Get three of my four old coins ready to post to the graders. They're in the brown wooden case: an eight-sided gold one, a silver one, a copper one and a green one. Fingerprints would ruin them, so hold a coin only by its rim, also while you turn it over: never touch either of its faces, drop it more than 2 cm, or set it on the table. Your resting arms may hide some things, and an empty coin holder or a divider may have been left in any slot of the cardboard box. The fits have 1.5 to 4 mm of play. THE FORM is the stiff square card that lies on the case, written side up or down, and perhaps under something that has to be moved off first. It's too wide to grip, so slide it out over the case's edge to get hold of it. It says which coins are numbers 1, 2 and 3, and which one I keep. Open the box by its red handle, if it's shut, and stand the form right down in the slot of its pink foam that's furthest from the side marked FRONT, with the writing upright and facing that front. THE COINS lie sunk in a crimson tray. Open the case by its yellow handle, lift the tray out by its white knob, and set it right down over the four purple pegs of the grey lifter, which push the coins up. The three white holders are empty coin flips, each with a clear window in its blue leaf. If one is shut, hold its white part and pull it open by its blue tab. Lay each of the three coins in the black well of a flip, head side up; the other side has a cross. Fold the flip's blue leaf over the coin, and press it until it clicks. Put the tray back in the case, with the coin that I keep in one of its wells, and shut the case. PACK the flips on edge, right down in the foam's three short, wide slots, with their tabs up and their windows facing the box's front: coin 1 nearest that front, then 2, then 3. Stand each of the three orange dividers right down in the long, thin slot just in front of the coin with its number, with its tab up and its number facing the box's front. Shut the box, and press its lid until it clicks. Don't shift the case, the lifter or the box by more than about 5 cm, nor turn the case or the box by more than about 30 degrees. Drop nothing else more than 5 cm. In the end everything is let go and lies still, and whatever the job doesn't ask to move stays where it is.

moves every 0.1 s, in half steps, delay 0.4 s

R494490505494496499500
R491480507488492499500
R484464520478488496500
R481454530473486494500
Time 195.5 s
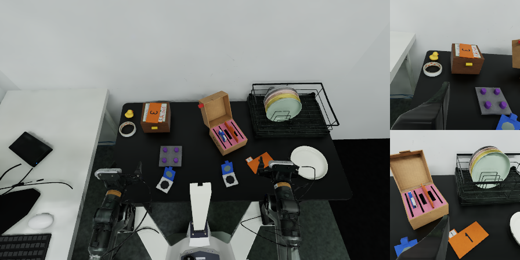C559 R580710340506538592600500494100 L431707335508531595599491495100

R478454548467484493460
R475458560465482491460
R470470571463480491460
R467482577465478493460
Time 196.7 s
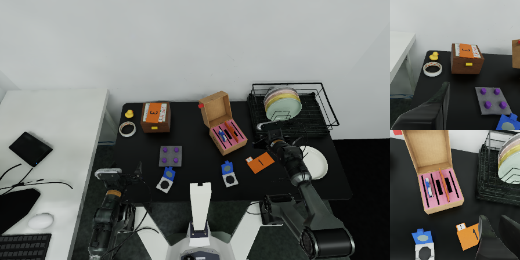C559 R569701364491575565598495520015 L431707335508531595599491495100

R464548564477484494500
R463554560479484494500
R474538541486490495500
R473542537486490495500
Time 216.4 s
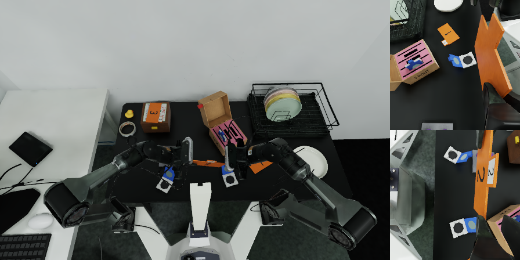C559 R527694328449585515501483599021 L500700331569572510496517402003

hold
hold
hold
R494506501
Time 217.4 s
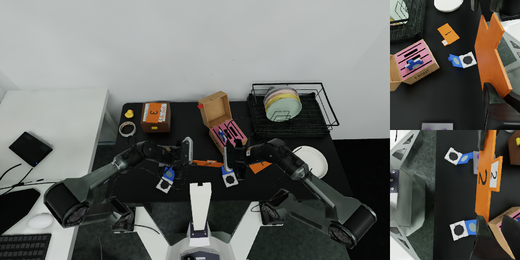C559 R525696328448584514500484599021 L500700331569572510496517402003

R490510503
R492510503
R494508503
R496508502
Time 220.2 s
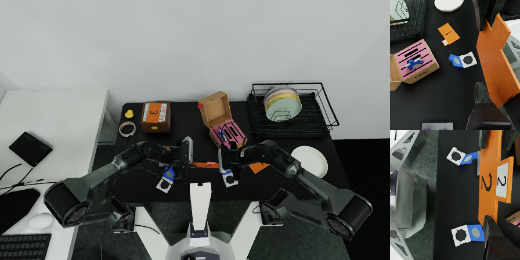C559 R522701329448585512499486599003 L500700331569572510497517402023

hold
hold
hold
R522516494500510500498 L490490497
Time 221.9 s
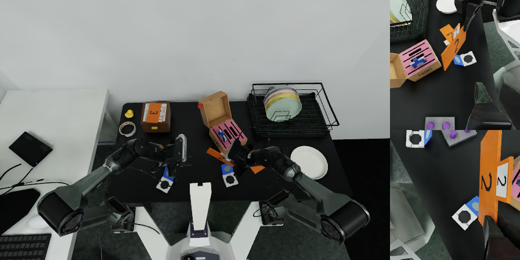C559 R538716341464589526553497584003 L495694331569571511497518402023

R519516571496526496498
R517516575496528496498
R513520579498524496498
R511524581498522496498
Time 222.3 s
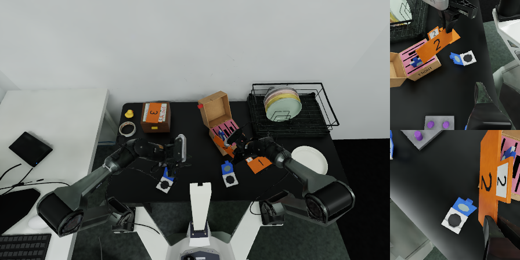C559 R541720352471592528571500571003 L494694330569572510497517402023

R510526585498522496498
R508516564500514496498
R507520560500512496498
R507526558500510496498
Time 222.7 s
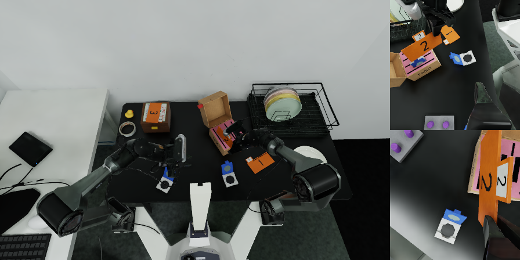C559 R542724365477593529581502559003 L494694330569572510497517402023

R507528558500508498498
R508518539500506498498
R506520526
R504524518
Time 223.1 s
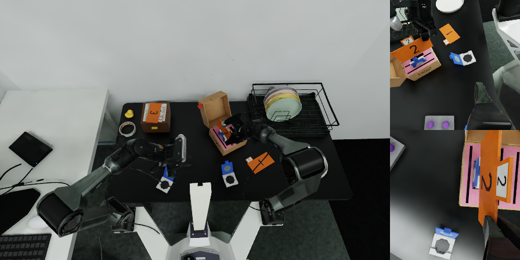C559 R542728375480594528586502551003 L494694330569572510497517402023

R505526516
R505522514502502498498
R505512510
R505512506
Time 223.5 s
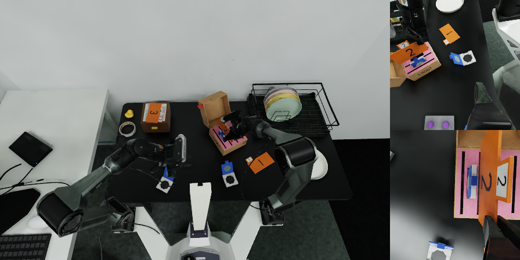C559 R542733380482594528587503549003 L494694330569572510497517402023

R504512504
R504514504
R506518499
R506516497
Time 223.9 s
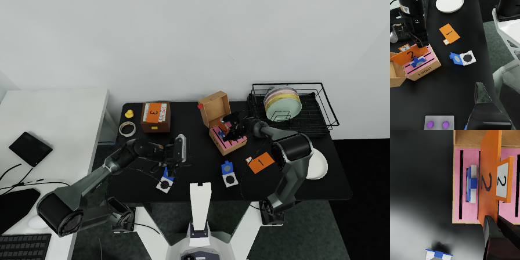C559 R542736382482594528588503548003 L494694330569572510497517402023

R506512495
R506506495
R506502495
R506502495
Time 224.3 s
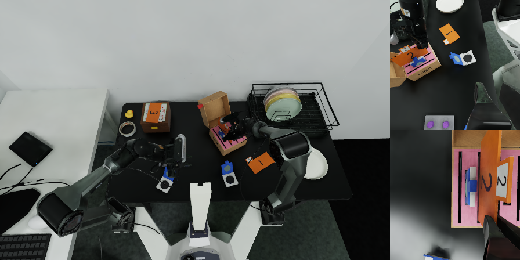C559 R542739383482594529588502547003 L494694330569572510497517402023

R506502495
R504502498
hold
hold
hold
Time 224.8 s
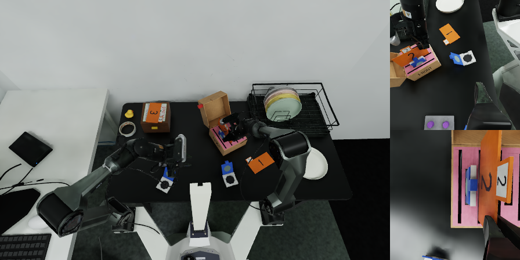C559 R543739382483594529588502548003 L494694330569572510497517402023

R502498500
R502496502502502502498
R502500502
R502502502
R500502502
R500504500
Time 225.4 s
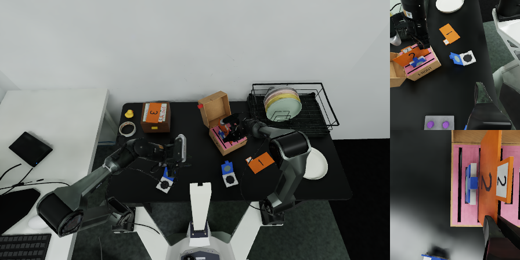C559 R543740382483594528588502548003 L494694330569572510497517402023

hold
hold
hold
hold
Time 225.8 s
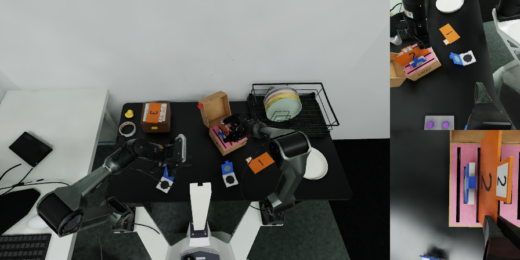C559 R544740382482594530588501548003 L494694330569572510497517402023

R498504500
R498508498
R498512498
R498514498
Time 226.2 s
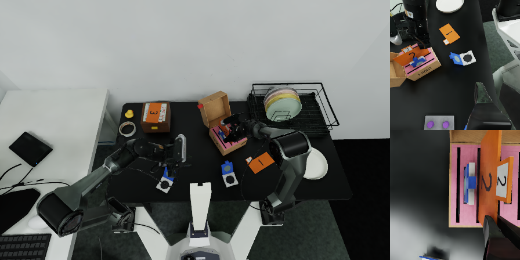C559 R544740382482594530588502548003 L494694330569572510497517402023

R498514500
R496512500
R496508500
R498504498
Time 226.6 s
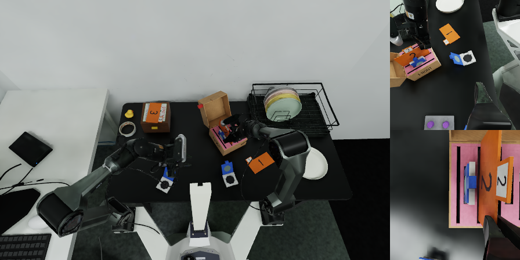C559 R544742382482594530588502547003 L494694330569572510497517402023

hold
hold
hold
hold
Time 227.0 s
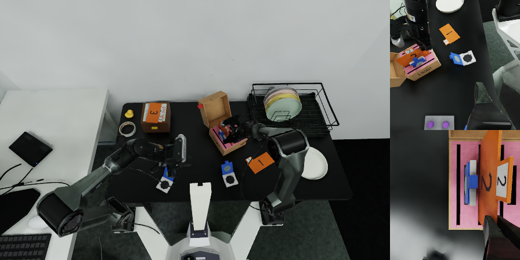C559 R544743382482594530588502547003 L494694330569572510497517402023

R498500498500500502498
R500500498
R504500496
R505500493
R505500493
R505498493
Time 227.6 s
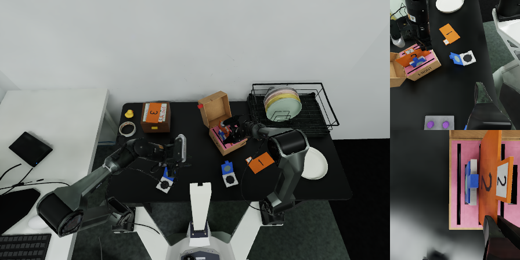C559 R543743382482594530588502547003 L494694330569572510497517402023

R504496496
R504496498
R502496498498502498498
R502498498496500498498
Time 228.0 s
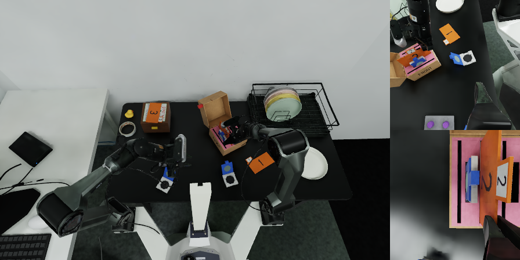C559 R544744381482594530588503547003 L494694330569572510497517402023

R500498498494500497498
R498500500491498495498
R498502500489500495498
R496504500489500495498
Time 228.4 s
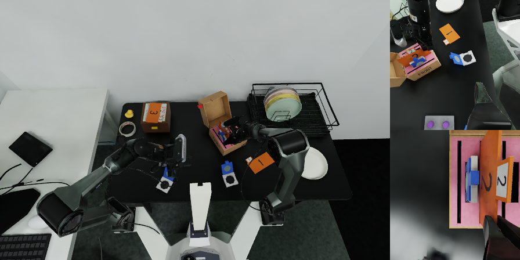C559 R544744381482594530589503546003 L494694330569572510497517402023

R496504500491500495498
R498506500491498495498
R498504500494498497498
hold
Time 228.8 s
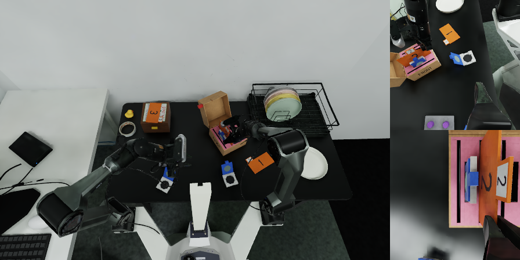C559 R544744382484595526589503546003 L494694330569572510497517402023

hold
hold
hold
hold
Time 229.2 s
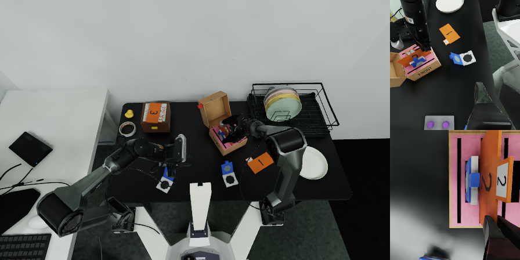C559 R544744382485596524589503546003 L494694330569572510497517402023

hold
hold
hold
R500506502
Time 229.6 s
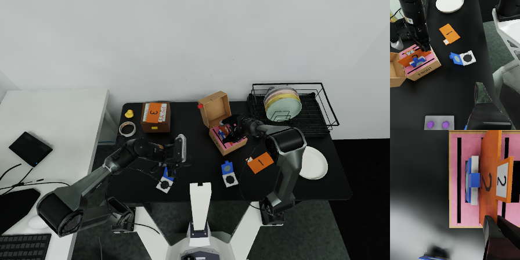C559 R544744382485596523589503546003 L494694330569572510497517402023

R500510502
R500518502
R498522502
R498518502
R498516502
R498516502502502502498
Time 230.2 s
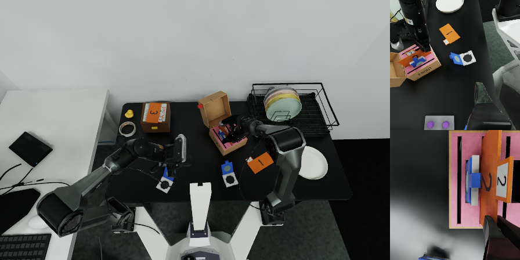C559 R544746382486596522589503546003 L494694330569572510497517402023

R498518502
R498514502
R498512502
R498512502
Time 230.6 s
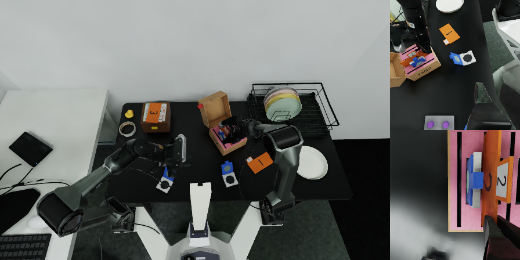C559 R544749382486597522589502546003 L494694330569572510497517402023

R498510502
R498506502
hold
hold
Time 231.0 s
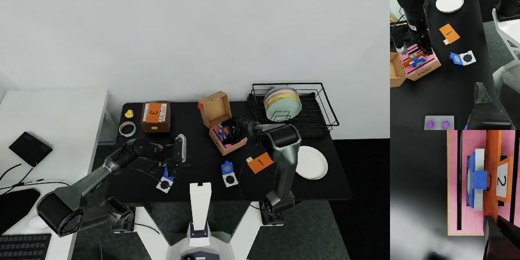C559 R544751382486597522589502546003 L494694330569572510497517402023

hold
hold
hold
R498500500502502500514
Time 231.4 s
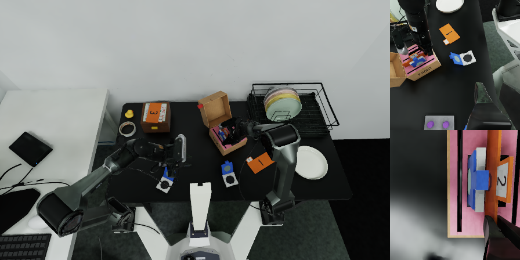C559 R544752382486597522589502546003 L494694330569572510497517402023

R500500500502502500509
R500500500500502500505
hold
hold
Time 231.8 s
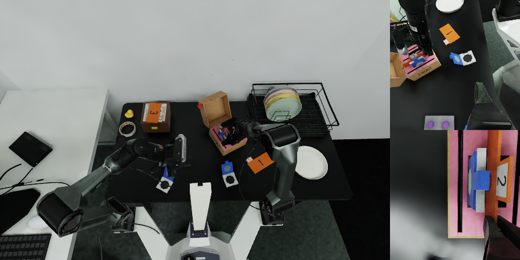C559 R543752382486596523589502546006 L494694330569572510497517402023

hold
hold
hold
hold
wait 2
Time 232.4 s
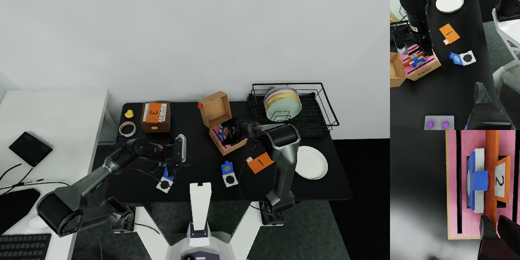C559 R544752382486596523589502545012 L494694330569572510497517402023

R504484498 L488506521498492504500
R505468493 L474514543494482505500
R507460491 L459516562491472507500
R507458491 L452516571489468507500
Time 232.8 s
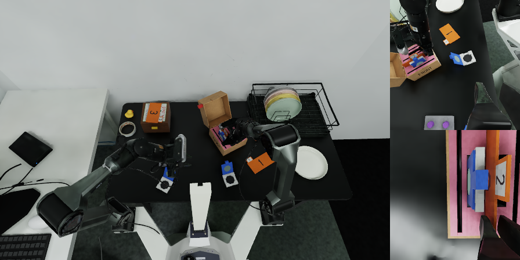C559 R544752382486596523589503545012 L494694330569572510497517402023

R507464491 L452512571489470507500
R507476493 L450508569489472507540
R506488495 L448504569488472505540
R506494497 L444504569488470505540
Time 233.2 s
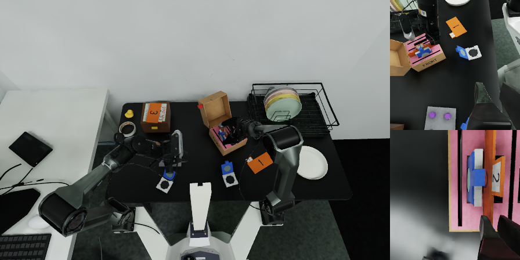C559 R544747381486596522589503546012 L489696338565574516509514401023

R506494499 L462502550492478505524
R506494499 L460500548492480505511
R506496499 L453498555492478505500
R506498499 L444496565490474505500
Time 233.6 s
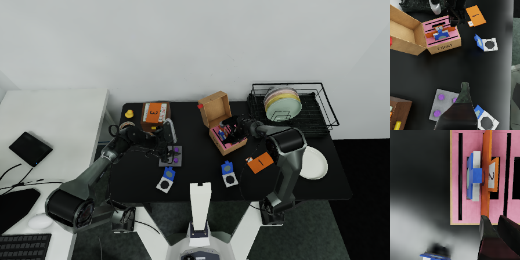C559 R544745381486596522589503546012 L480697350559577523525510404069

R504500498 L457498552492480505500
R502500500 L456498550492480505500
L451498557490478505500
L442496566490472505500
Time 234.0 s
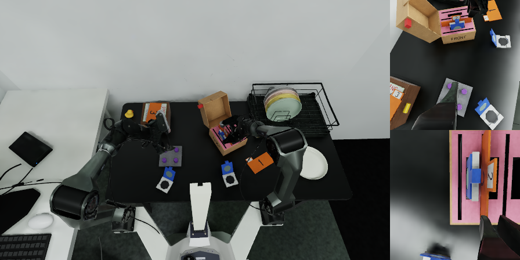C559 R544744381486596523589503546012 L472696358554580527536507407079

L456498550492478503500
L456498550492478505500
L451498557490476505500
L442498566490472505500
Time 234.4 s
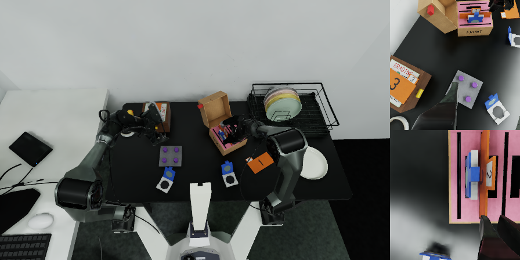C559 R544744380486596522589503546012 L464695368549582530547504412079

L454500550492478503500
L456502550492478505500
L453502557490476505500
L444504569488470505500
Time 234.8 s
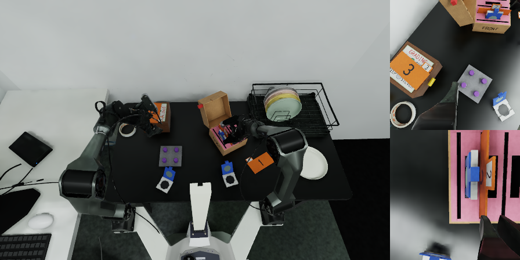C559 R544744380486596522589503546012 L456695376543585532558502418079

L458504550492478503500
L458510550492476505500
L457512556490474505500
L453514562490470505500
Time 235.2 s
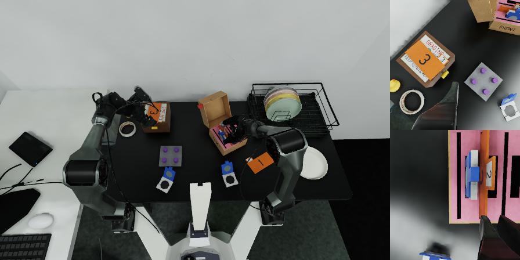C559 R544744380486596522589503546012 L448695385536587533568500427079

L454524568488466505500
L458532572488464505500
L465530561490468505500
L473540559490468505500
